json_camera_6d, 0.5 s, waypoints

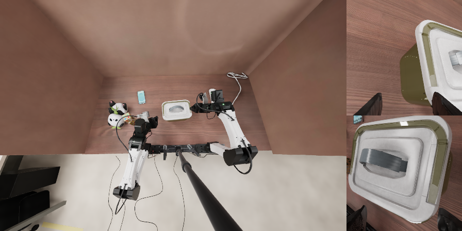R 155 -51 725, -63 0 77, 77 0 63, 59. L -145 20 751, 31 -54 78, 88 -16 -45, 45. Camera 891, 0 -30 -95
{"right": {"position": [0.155, -0.051, 0.725], "rotation": [-0.001, -1.000, -0.005, 0.775, -0.004, 0.632], "gripper": 0.059}, "left": {"position": [-0.145, 0.020, 0.751], "rotation": [-0.370, -0.828, -0.422, 0.876, -0.160, -0.454], "gripper": 0.045}}

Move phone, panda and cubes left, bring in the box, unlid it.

{"right": {"position": [0.115, -0.083, 0.688], "rotation": [-0.604, -0.751, -0.267, 0.617, -0.653, 0.440], "gripper": 0.060}, "left": {"position": [-0.162, 0.014, 0.703], "rotation": [0.092, -0.681, -0.726, 0.976, 0.205, -0.069], "gripper": 0.044}}
